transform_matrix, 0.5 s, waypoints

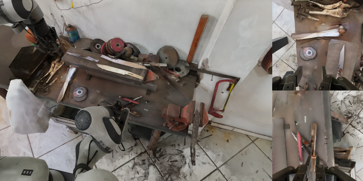R 393 110 97, 52 -17 -84, -83 14 -54, 13. L 567 479 302, -1 -13 -99, 100 -5 0, 44. Camera 0 -55 957, 53 11 -84, 20 -98 0
right matrix: -0.208 -0.830 0.518 0.393 -0.976 0.140 -0.168 0.110 0.067 -0.540 -0.839 0.097; gripper: 0.013
left matrix: 0.054 0.999 -0.007 0.567 0.990 -0.054 -0.131 0.479 -0.131 0.000 -0.991 0.302; gripper: 0.044

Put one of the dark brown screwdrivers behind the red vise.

right matrix: -0.276 -0.793 0.543 0.406 -0.960 0.201 -0.194 0.115 0.044 -0.575 -0.817 0.080
